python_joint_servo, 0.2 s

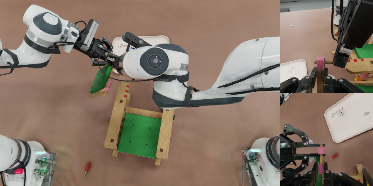R joints 70 12 -7 -117 -30 159 113, 316 112 264, 39 38 -84, -26 -83 -50, 12. L joints -13 1 -17 -137 -75 123 131, 359 121 238, -24 -80 -55, -95 30 -1, 14. Camera -82 7 1034, 35 2 -94, -1 -100 -2
right.servo_j([1.221, 0.218, -0.126, -2.035, -0.532, 2.780, 1.968])
right.gripper.move(0.012)
left.servo_j([-0.224, 0.011, -0.298, -2.391, -1.303, 2.149, 2.290])
left.gripper.move(0.014)

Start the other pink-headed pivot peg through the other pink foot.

right.servo_j([1.209, 0.222, -0.129, -2.030, -0.522, 2.782, 1.950])
right.gripper.move(0.000)
left.gripper.move(0.000)
